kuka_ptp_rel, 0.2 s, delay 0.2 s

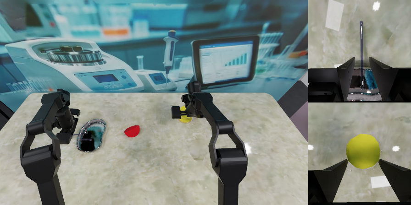R joints 3 131 110 -45 -1 0, 540 -187 53, 41 4 -91, 7 -100 -1, 77. L joints 19 135 118 -70 -8 -75, 433 395 33, -1 13 -99, 100 7 0, 35. Camera 13 -18 701, 69 1 -72, 1 -100 0

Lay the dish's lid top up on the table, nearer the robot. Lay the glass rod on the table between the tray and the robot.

R: GRIP(71.0)
L: PTP_REL {A1 0.10, A2 0.22, A3 -0.43, A4 0.64, A5 0.01, A6 0.08}
L: GRIP(35.2)
